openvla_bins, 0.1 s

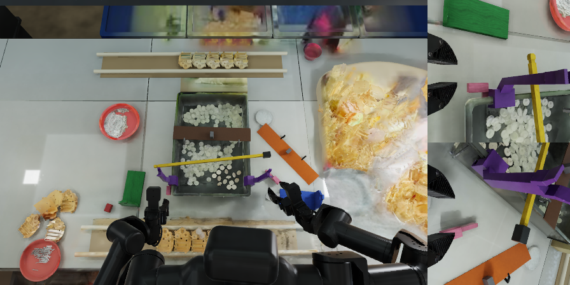R 271 198 1317, -31 -36 88, 89 -45 13, 48. L -224 251 1263, -5 -18 98, 100 1 5, 25. Camera 1389, 0 -35 -94

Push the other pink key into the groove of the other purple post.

133 126 130 125 131 124 119 128 128 128 128 128 128 61
